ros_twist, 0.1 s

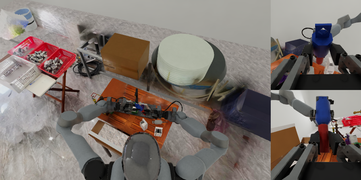R 473 -18 210, 8 99 15, 98 -6 -17, 21. L 483 14 252, -7 -100 7, -98 8 20, 34. Camera -110 4 1338, 57 3 -82, 3 -100 -2

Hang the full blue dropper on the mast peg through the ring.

right_twist: {linear: {x: -0.005, y: -0.013, z: -0.011}, angular: {x: 0.00, y: 0.00, z: 0.00}}
right_gripper: {position: 0.000}
left_twist: {linear: {x: 0.002, y: 0.007, z: 0.011}, angular: {x: 0.00, y: 0.00, z: 0.00}}
left_gripper: {position: 0.000}
